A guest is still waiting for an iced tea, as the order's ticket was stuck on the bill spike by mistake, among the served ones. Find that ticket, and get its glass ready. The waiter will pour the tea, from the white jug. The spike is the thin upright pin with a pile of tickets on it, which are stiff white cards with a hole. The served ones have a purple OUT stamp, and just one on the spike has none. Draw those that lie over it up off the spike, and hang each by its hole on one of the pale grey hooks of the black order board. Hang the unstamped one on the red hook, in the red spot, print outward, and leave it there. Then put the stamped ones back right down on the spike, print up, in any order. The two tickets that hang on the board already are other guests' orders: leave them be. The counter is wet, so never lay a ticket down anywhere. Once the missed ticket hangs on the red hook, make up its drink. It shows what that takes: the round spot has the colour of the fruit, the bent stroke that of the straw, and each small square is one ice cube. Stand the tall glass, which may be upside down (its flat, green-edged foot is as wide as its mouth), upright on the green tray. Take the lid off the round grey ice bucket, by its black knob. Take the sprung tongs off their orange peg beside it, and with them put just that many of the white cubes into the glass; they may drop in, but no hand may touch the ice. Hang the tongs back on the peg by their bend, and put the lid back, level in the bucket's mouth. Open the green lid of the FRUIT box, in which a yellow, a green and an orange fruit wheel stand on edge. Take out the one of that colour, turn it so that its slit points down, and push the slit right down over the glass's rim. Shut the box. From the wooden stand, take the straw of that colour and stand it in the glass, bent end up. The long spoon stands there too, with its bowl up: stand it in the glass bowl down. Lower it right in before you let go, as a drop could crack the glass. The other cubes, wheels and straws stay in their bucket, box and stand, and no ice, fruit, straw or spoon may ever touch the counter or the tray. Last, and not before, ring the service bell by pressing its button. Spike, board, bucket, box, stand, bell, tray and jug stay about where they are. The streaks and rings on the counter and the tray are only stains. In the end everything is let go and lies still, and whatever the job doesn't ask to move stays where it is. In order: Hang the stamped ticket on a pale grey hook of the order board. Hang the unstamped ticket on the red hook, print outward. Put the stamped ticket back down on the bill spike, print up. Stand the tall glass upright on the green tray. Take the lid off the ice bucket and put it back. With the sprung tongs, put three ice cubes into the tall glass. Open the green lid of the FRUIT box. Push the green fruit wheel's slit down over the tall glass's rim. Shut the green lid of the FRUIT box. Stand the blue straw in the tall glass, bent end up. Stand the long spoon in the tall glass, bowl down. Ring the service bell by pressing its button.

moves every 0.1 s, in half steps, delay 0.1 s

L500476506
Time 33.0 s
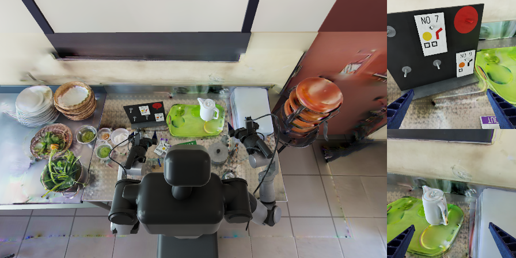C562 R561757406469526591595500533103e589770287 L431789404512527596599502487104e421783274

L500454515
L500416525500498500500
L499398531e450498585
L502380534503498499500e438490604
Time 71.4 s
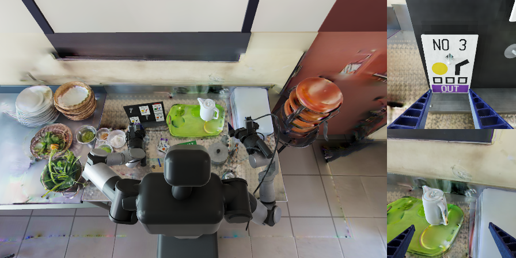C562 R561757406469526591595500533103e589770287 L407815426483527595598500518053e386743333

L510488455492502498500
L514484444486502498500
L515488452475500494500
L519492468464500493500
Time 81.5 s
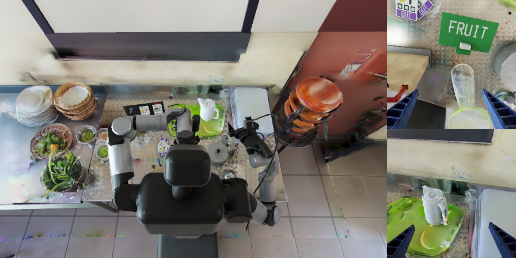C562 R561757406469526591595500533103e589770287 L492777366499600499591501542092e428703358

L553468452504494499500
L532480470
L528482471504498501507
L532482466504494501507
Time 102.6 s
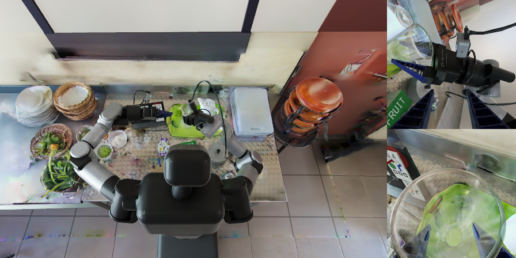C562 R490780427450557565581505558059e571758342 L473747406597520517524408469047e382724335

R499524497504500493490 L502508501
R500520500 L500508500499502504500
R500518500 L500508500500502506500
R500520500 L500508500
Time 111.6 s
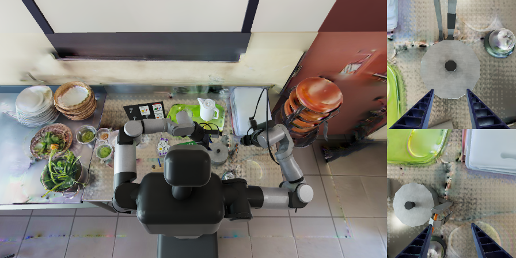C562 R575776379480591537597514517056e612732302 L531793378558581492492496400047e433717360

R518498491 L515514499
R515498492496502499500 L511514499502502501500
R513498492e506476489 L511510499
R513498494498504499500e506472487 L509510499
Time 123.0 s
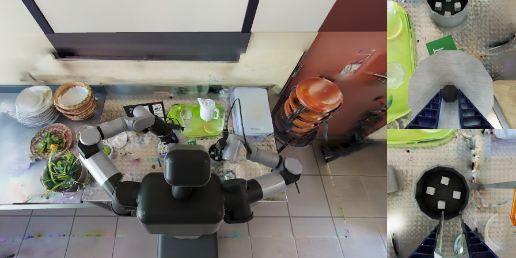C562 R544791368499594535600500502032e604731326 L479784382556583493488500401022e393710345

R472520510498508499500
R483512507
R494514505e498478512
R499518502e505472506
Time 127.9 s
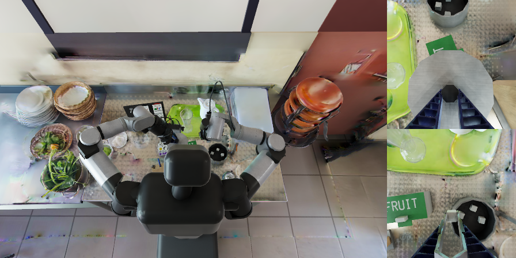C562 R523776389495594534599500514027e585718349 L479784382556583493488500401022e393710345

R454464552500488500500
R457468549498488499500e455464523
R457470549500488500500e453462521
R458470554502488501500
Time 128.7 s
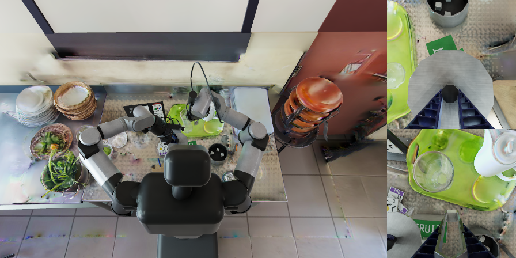C562 R504764410489594533594500534027e564709359 L479784382556583493488500401022e393710345

R457484549500490500500e438476510
R465488543500492500500
R470492535500492500500
R476492528500494500500
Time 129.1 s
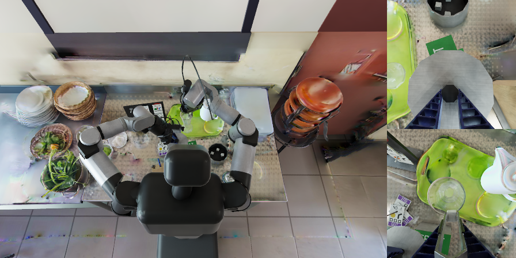C562 R496761420486594531591500542027e552706361 L479784382556583493488500401022e393710345

R480494523
R489496515499498502500
R493504510
R492510506
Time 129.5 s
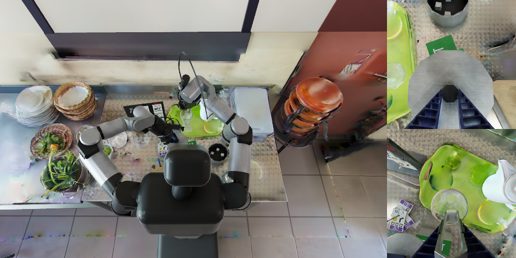C562 R493760424485594531590500544027e546706362 L479784382556583493488500401022e393710345

R490512505500498500500
R494512506
R494512506500498500500
R494512505
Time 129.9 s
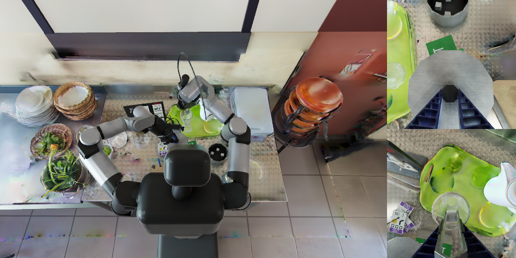C562 R491762425484594531589500545027e544706362 L479784382556583493488500401022e393710345

R495510503
R497506501
hold
hold
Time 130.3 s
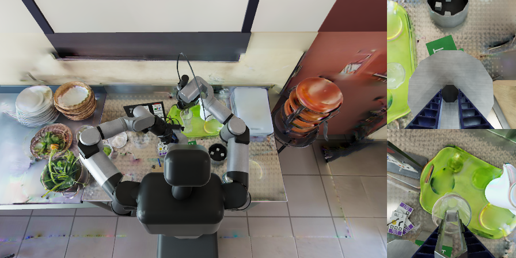C562 R490763426484594531589500546027e543707362 L479784382556583493488500401022e393710345

hold
R498500499498498499505
R498500499498498499505
hold
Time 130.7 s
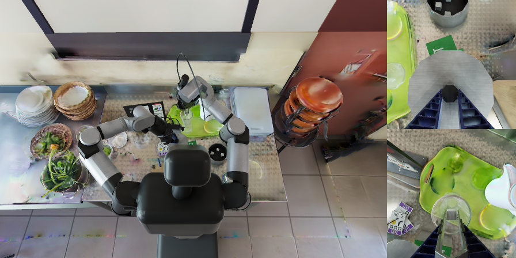C562 R490764426484594530589500546030e543707362 L479784382556583493488500401022e393710345

hold
hold
hold
hold
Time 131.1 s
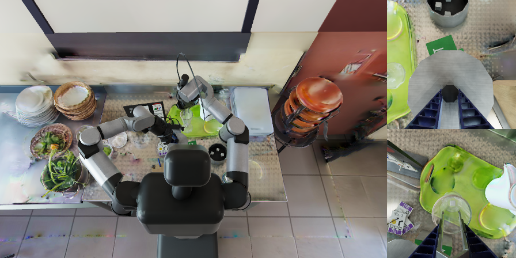C562 R490763426484594530589500546032e543707362 L479784382556583493488500401022e393710345

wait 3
R509484490500506500500
R516468482500510500500
R532474466502518501500
R543492451502524501500
R548504448501522498500
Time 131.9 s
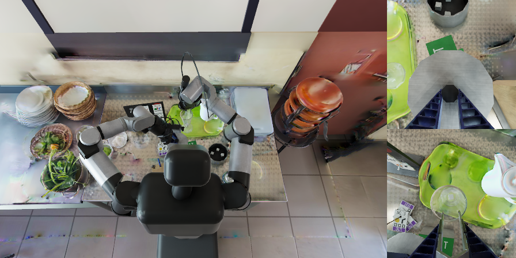C562 R495759421487594532593501536032e549705361 L479784382556583493488500401022e393710345

R541516450501518498500
R541526450500520500500
R545532449500520500500
R532522466501512498500e540492487
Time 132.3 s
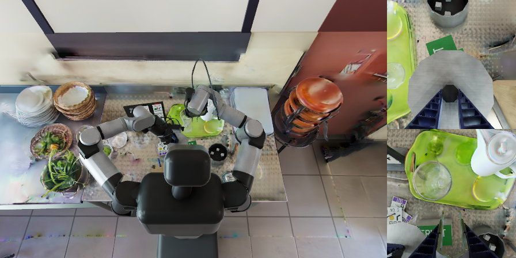C562 R504763411493594533598501520032e562706359 L479784382556583493488500401022e393710345

R529526467501512498500e536490486
R535534463502516501500
R542544455500518500500
R527530469500510500500
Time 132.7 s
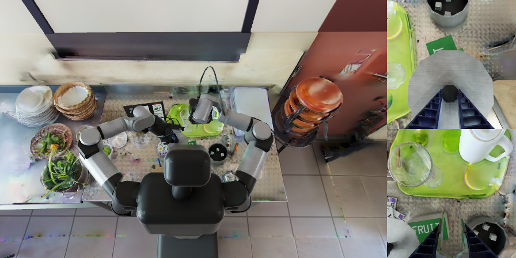C562 R511769403497594534600500508032e571707357 L479784382556583493488500401022e393710345

R524532470500510500500
R532540464500516500500
R539550456498516499500
R526534471500510500500
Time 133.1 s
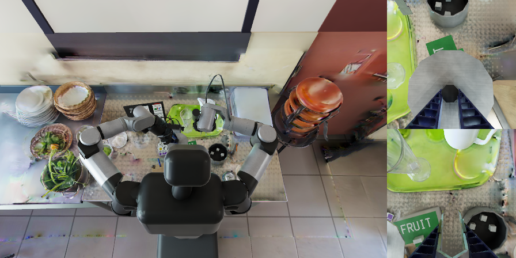C562 R518776396501594534600500498032e577709354 L479784382556583493488500401022e393710345

R524534470500510500500
R530542464500514500500
R539552456498516499500
R524536470500510500500
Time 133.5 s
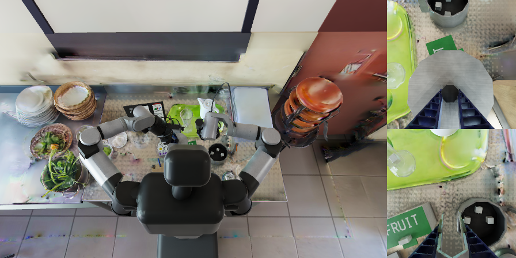C562 R524784389504594534599500488032e582712351 L479784382556583493488500401022e393710345

R522536471500508500500
R524538470500510500500
R527540467498510499500
R521532475500510500500
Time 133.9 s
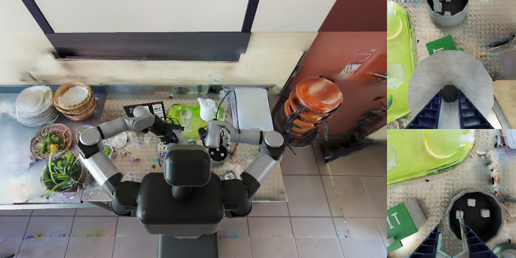C562 R529791384507594534598500480032e586715349 L479784382556583493488500401022e393710345

R516524482500508500500
R508522488
R504520493
R502520494
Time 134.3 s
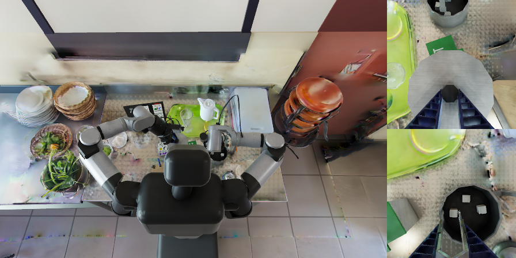C562 R532796381508594534597500476032e588717347 L479784382556583493488500401022e393710345

R501518496
R501516496
R501514496500502500500
R501514496
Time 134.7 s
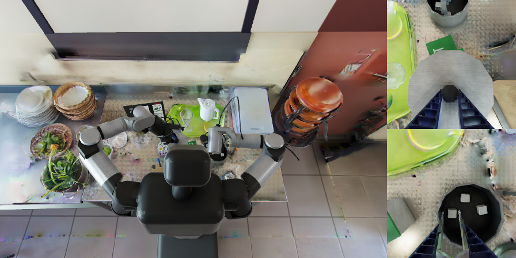C562 R532799380509594534597500476032e589718347 L479784382556583493488500401022e393710345

R501512496
R501508496
R499504497
hold
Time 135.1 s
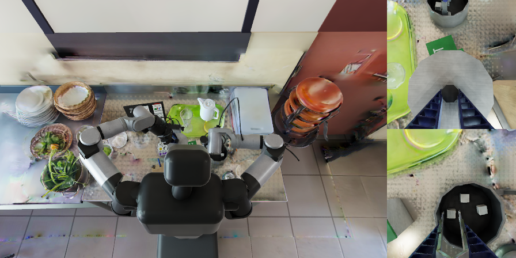C562 R533801380509594534597499475032e589720347 L479784382556583493488500401022e393710345

hold
R499512497499504502500
R497522495499506502500
R500524494
R499516497497502501500
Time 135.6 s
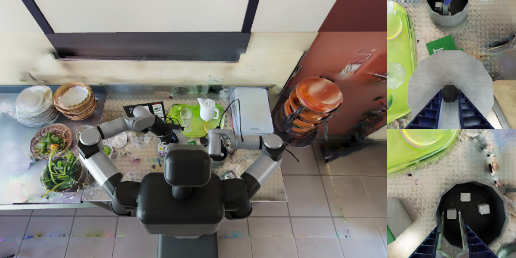C562 R532803379509594533596500473032e588721347 L479784382556583493488500401022e393710345

R500512500
R500512500
R501514498
R501516498
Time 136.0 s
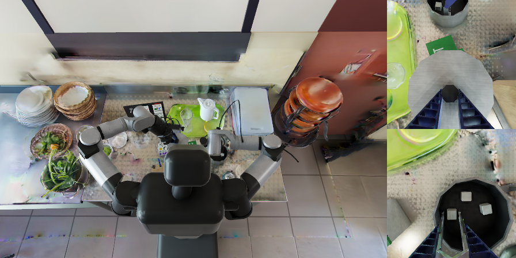C562 R532806379509594532596500473032e588722347 L479784382556583493488500401022e393710345

R500516500
R500510500
hold
hold
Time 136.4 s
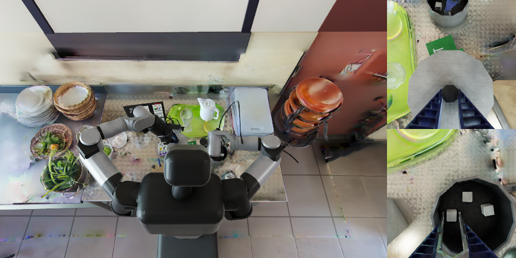C562 R532808379509594532596500473032e588724347 L479784382556583493488500401022e393710345

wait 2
R500500500500500500493
R500500500500500500493
R500500500500500500495
hold
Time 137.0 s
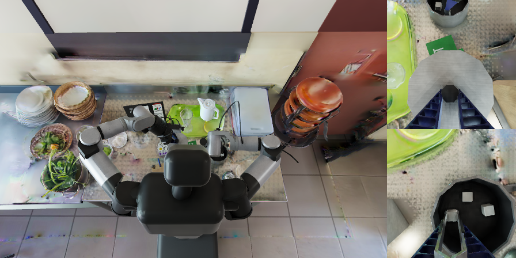C562 R532808379509594532596500473027e588723347 L479784382556583493488500401022e393710345

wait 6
R500476500
R500452500
R494418511503498499500
R488400517503494499500
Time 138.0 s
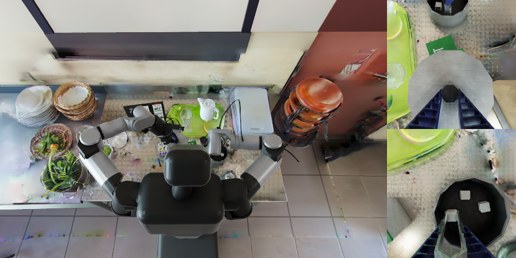C562 R532802378509595531596500472027e588720347 L479784382556583493488500401022e393710345

R465404543504484501500
R449416561504478501500
R440422569502476501500
R442422570502476501500
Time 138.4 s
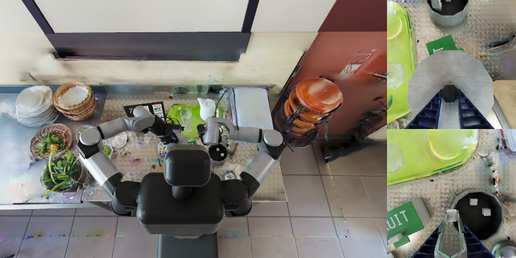C562 R525784387505594533599500485027e583712351 L479784382556583493488500401022e393710345

R442424572502476501500
R440426571502476501500
R437430572499476502500
R437434572499474502500
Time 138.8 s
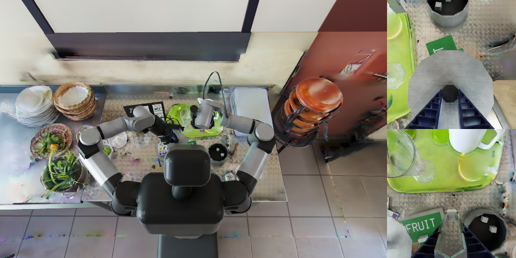C562 R512770401499594534600500504027e572707356 L479784382556583493488500401022e393710345

R446448565502478501500
R453460556502480501500
R456468551500480500500
R473478533499490502500
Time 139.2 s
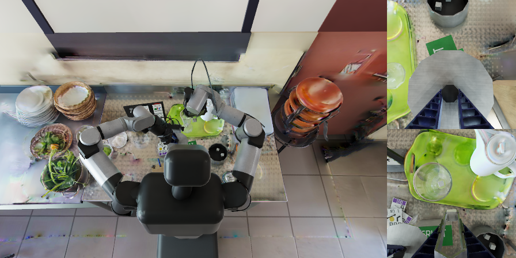C562 R502761413493594533597499522027e559704360 L479784382556583493488500401022e393710345

R473488531499488502500
R468494536500484500500
R466496535499486502500
R476496530500488500500
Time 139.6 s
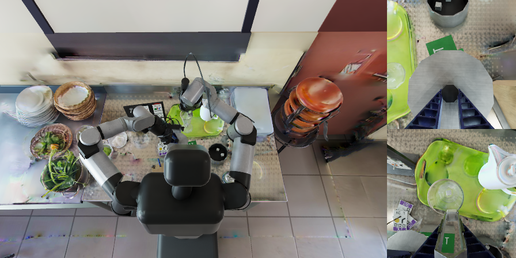C562 R495759420489594532595500533027e549703361 L479784382556583493488500401022e393710345

R482496524500492500500
R485504514500494500500
R493512508
R496514505500496500500
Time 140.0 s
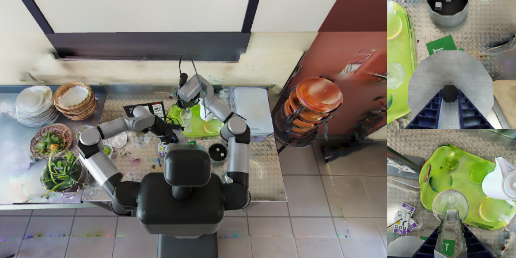C562 R492759424487594531593500538027e543703361 L479784382556583493488500401022e393710345

R496514505
R496512505
R496512505500498500500
R496512505
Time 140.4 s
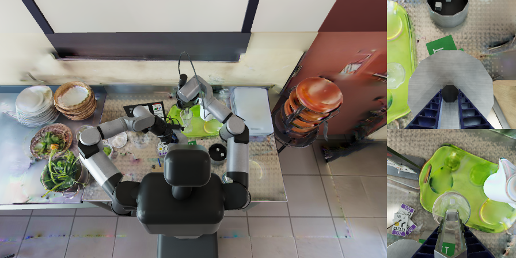C562 R491762425487594531592500539027e542705361 L479784382556583493488500401022e393710345

R497508501
R498502499
hold
hold
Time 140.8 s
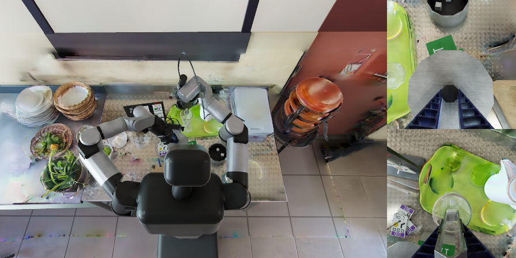C562 R490763426487594531592500540027e541705361 L479784382556583493488500401022e393710345

R500498500500498500505
R500498500500498500505
hold
hold
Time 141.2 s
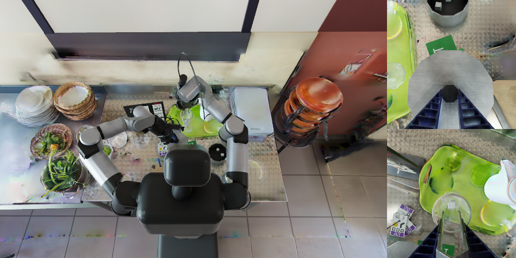C562 R490763426487594531591500540031e541705361 L479784382556583493488500401022e393710345

hold
hold
hold
hold
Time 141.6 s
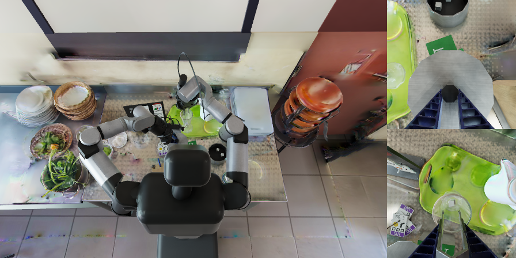C562 R490763426486594531591500541032e542705361 L479784382556583493488500401022e393710345

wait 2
R513484492500506500500
R524468483500510500500
R539478470502516501500
R547498458502520501500
R558512451500520500500
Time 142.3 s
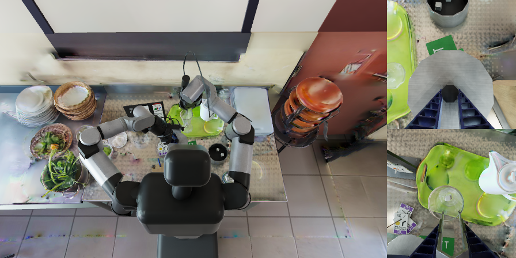C562 R497759422489594533595501531032e549703361 L479784382556583493488500401022e393710345

R533508469498512499500
R532516470499510497500
R539528462500516500500
R555534459501518498500
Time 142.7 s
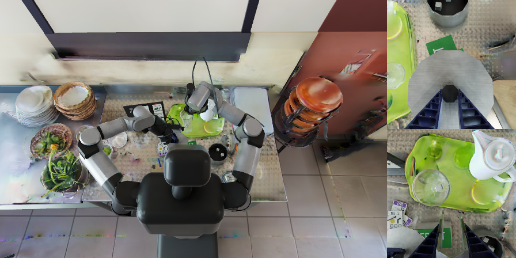C562 R505761414493594533598501519032e561704359 L479784382556583493488500401022e393710345

R535526469501510498500
R532528470500510500500
R538538466500514500500e543502482
R548546461498516499500e548502480
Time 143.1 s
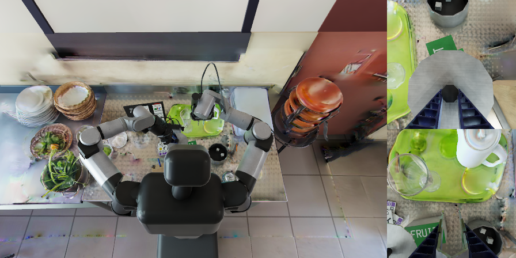C562 R514766408496594534600501508032e571706357 L479784382556583493488500401022e393710345

R532532470498510499500
R532534472500510500500
R535542469500514500500
R546552462499514497500
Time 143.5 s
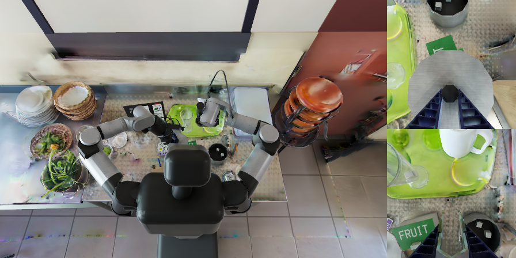C562 R521773402500594534600501498032e578707353 L479784382556583493488500401022e393710345

R529536474500508500500
R530536472500510500500
R536544467500514500500
R544554460498514499500
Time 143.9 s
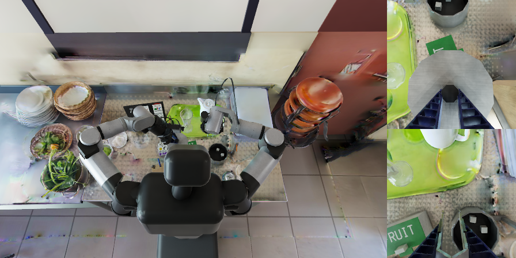C562 R529781396503594535599501489032e585709349 L479784382556583493488500401022e393710345

R530536472498508499500
R527536473498508499500
R529540474500510500500
R532542470498510499500
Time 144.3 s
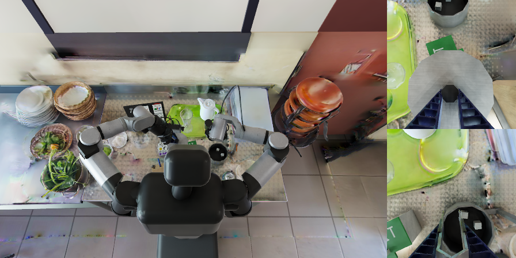C562 R536789391506594534598501481032e590711345 L479784382556583493488500401022e393710345

R524534476500508500500e518522485
R516524482500506500500e514520488
R509522486
R506520495
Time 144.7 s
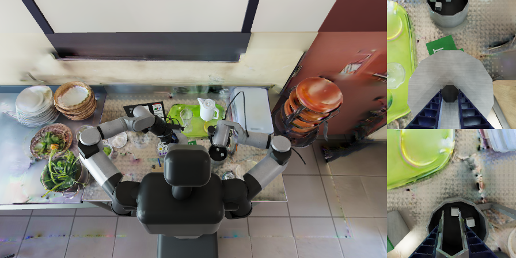C562 R540795387508594533597500476032e594715342 L479784382556583493488500401022e393710345

R504522495
R504518495498502499500
R502516494
R501516496
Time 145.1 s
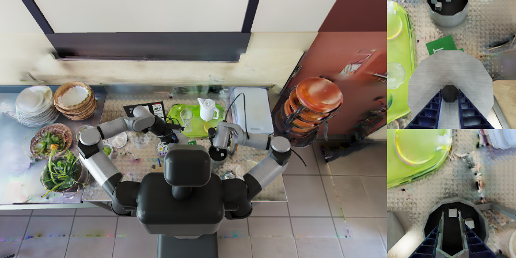C562 R541798386508594533597500475032e594716342 L479784382556583493488500401022e393710345

R501518496
R501516496
R501508496
R499504497
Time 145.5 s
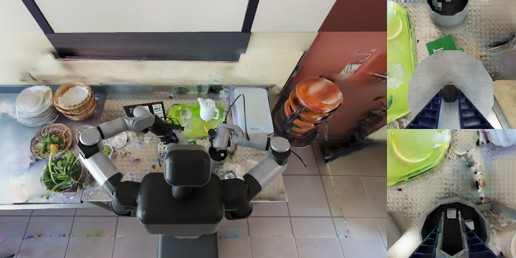C562 R542801386509594533597500475032e594718342 L479784382556583493488500401022e393710345

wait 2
R499514497500502500500
R499522497502504501500
R499524496
R499514496
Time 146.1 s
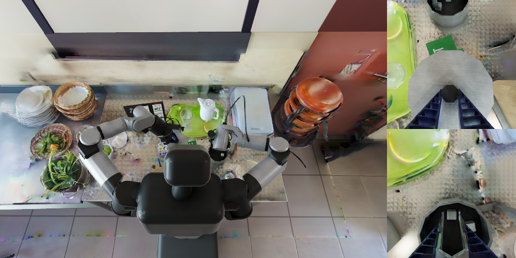C562 R542803386509594534596500473032e594719342 L479784382556583493488500401022e393710345

R499512496
R498514499
R499516497
R499516497
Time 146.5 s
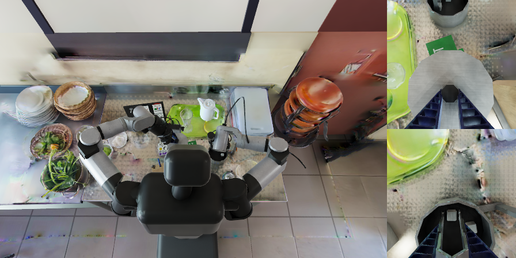C562 R542806386509594534596500474032e594720342 L479784382556583493488500401022e393710345

R501516498
R499510497
hold
hold
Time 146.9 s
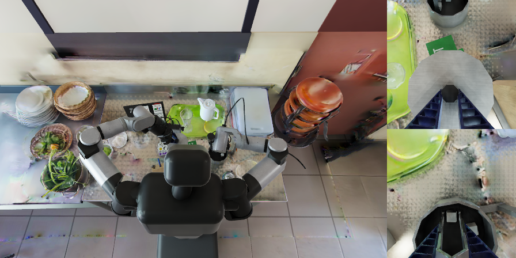C562 R542808385509594533596500473032e593721342 L479784382556583493488500401022e393710345

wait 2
R500502500500500500493
R500500500500500500493
R500500500499500502495
hold
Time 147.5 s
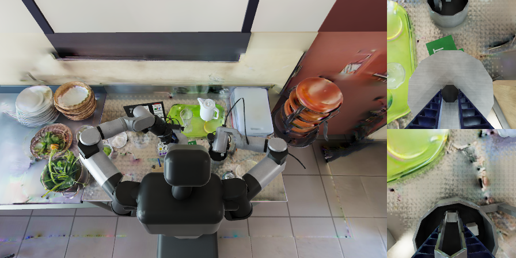C562 R541808385509594533596500473027e593722342 L479784382556583493488500401022e393710345

hold
hold
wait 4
R500476500
R500450500
